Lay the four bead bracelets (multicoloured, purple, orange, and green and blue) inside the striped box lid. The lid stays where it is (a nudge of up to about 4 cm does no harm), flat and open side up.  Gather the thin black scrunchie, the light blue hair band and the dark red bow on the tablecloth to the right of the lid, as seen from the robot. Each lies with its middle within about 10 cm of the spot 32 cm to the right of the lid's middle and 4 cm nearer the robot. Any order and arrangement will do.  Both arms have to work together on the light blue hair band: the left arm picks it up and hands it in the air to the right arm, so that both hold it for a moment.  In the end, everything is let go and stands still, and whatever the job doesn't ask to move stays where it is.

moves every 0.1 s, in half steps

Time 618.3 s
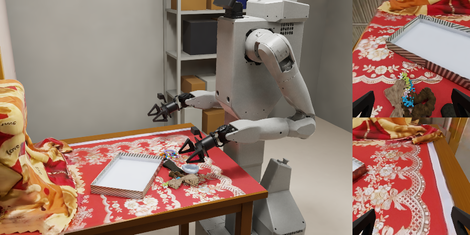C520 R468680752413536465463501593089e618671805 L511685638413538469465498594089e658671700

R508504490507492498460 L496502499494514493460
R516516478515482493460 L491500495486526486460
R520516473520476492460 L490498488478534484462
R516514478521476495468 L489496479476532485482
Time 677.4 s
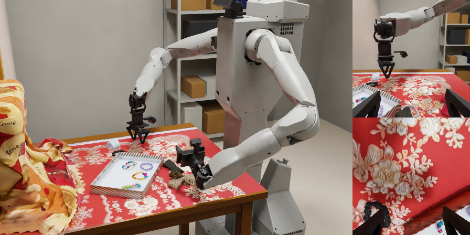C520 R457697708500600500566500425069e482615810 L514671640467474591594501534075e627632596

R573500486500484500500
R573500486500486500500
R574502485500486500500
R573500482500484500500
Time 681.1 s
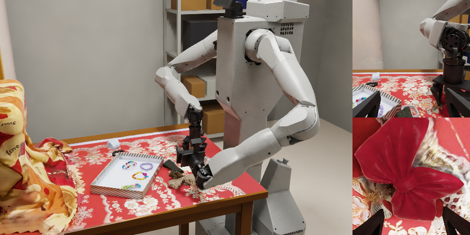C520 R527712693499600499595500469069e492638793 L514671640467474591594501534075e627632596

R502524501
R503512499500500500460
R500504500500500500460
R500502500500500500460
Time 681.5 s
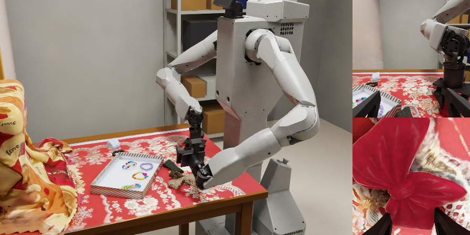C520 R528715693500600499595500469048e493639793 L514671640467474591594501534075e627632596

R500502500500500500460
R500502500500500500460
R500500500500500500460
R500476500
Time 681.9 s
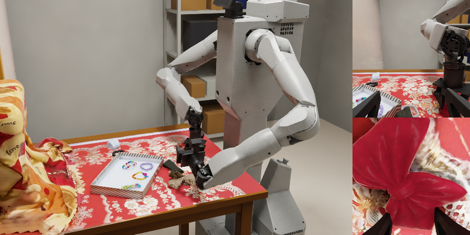C520 R528715693499600499595500469048e493639793 L514671640467474591594501534075e627632596

R500452500
R489418502
R475394504
R471428502
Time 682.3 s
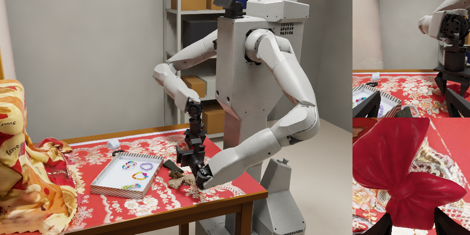C520 R527700693501600499595499470048e489633794 L514671640467474591594501534075e627632596

R478472501
R496502505
R504506506
hold
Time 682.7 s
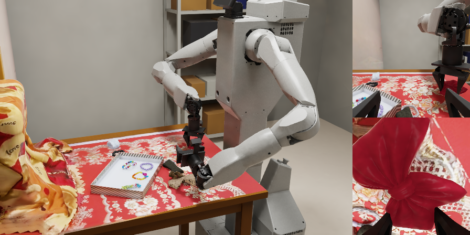C520 R526699694500600499595500470048e487631795 L514671640467474591594501534075e627632596

hold
hold
R471498510500510500490
R444498524500522500490
R442500525502522501490
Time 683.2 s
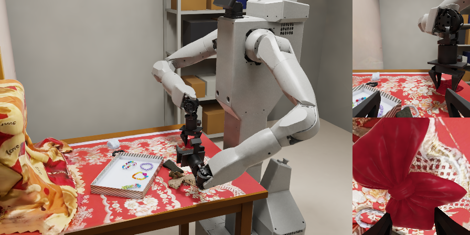C520 R521698696500600499593499463048e487630798 L514671640467474591594501534075e627632596

R436504530502522501490
R435500527500524500490
R428498529500526500490
R448500526502518501490
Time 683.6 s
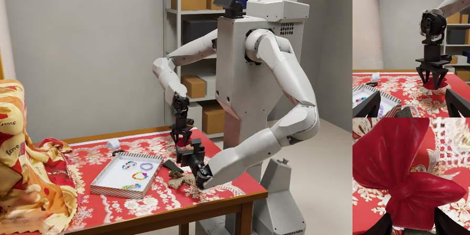C520 R508699701499600500586501449048e487628805 L514671640467474591594501534075e627632596

R447500523502518501490
R442498524500522500490e507498532
R428496529500528500490e509496540
R448502526500520500490
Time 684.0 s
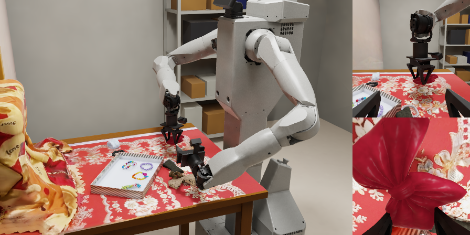C520 R497697704499600499577500437048e487626811 L514671640467474591594501534075e627632596

R450508531502518501490
R445504529500522500490
R433500531500528500490
R449500524502520501490
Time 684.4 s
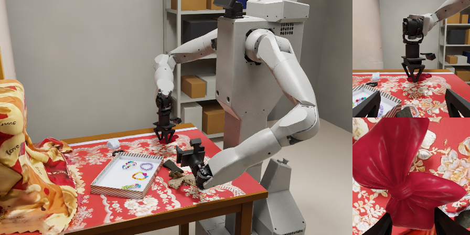C520 R487698709500600499567500426048e488625816 L514671640467474591594501534075e627632596

R446502525502518501490
R442500524500522500490
R430496528500526500490
R447498523500518500490
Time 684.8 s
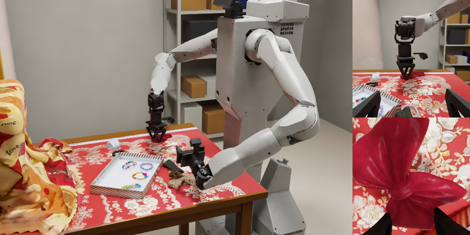C520 R477699714500600500556501417048e488623819 L514671640467474591594501534075e627632596

R444498524500520500490
R442498525500524500490
R429498529500526500490
R447498523499518502490
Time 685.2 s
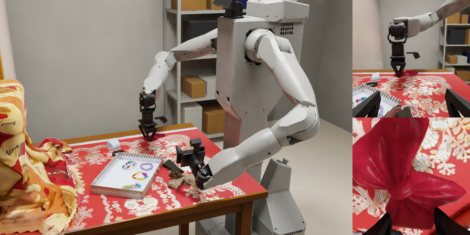C520 R466699718500600500543501410048e488622821 L514671640467474591594501534075e627632596

R446498525500518500490
R442498525500522500490
R433496526500528500490
R448496519499518502490
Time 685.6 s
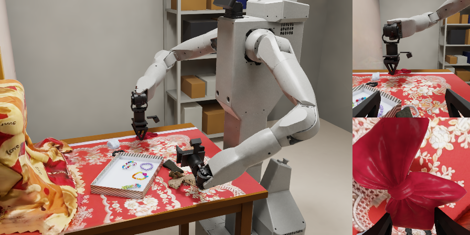C520 R457698722500600500531500405048e488621823 L514671640467474591594501534075e627632596

R449502522500518500490
R441508527500522500490
R429508529500526500490
R453502519500516500490
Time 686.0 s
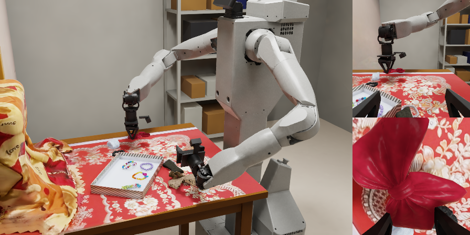C520 R444700728500600501515501401048e488620823 L514671640467474591594501534075e627632596

R476522508500510500490
R487540501500506500490
R489546500500506500490
R492544505
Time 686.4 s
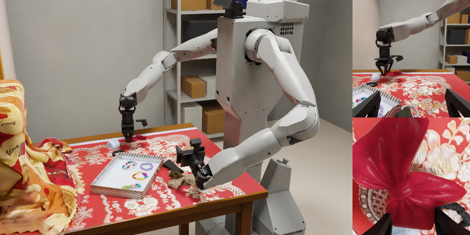C520 R440705728500600500511500401048e488622821 L514671640467474591594501534075e627632596

R497526503
R497520501
R501520498
R501518496
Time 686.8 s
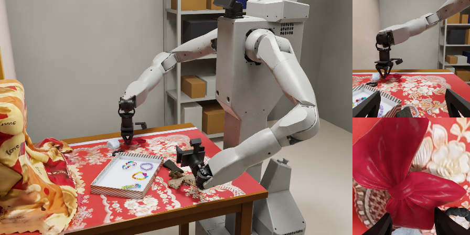C520 R439709729499600500509500400048e489624820 L514671640467474591594501534075e627632596

R503520499
R502518501
R503518499
R503516499
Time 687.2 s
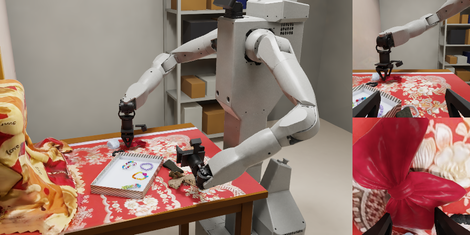C520 R439712729499600500509500400048e489625819 L514671640467474591594501534075e627632596

R503512499500500500517
R503506499500500500517
R501502498500500500516
hold
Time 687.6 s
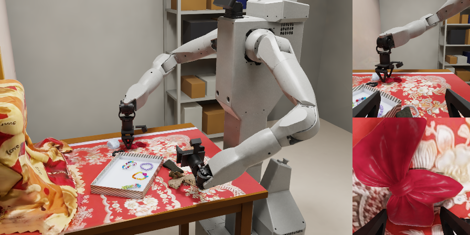C520 R440713729500600500509500400063e489625819 L514671640467474591594501534075e627632596

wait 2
R500476500
R500450500
R502422505
R498402506
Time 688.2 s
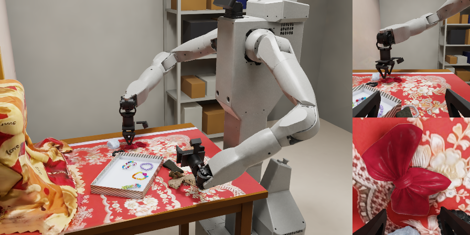C520 R441705729500600501510501401063e489622822 L514671640467474591594501534075e627632596

R502400518
R509408529
R506446524
R500482513
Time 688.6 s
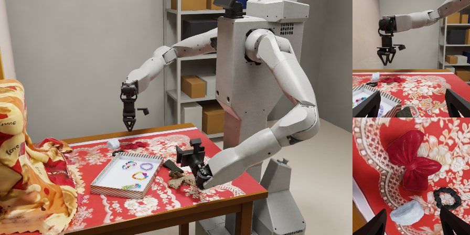C520 R442690732499600499510500401063e488616828 L514671640467474591594501534075e627632596

Re504508500
R504504500
R504504500
hold
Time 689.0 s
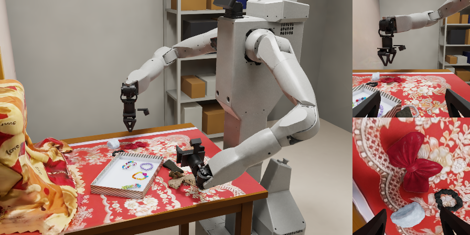C520 R443690732500600499510500400063e489617829 L514671640467474591594501534075e627632596

hold
hold
hold
hold
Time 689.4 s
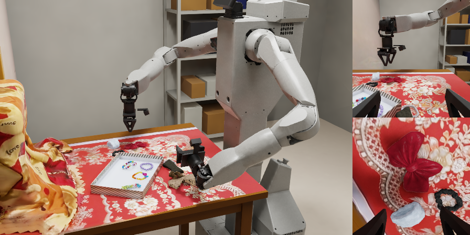C520 R443690732500600500510500400063e489617829 L514671640467474591594501534075e627632596

hold
hold
hold
hold
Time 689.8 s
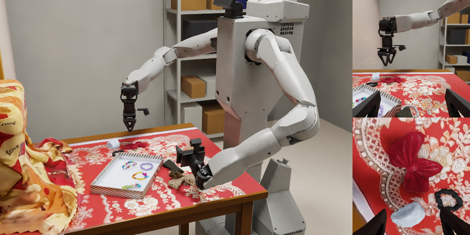C520 R443690732500600500510500400063e489617829 L514671640467474591594501534075e627632596

hold
hold
hold
hold
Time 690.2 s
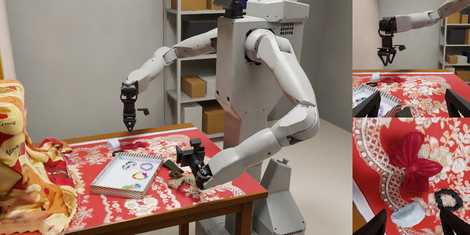C520 R443690732500600500510500400063e489617828 L514671640467474591594501534075e627632596

done
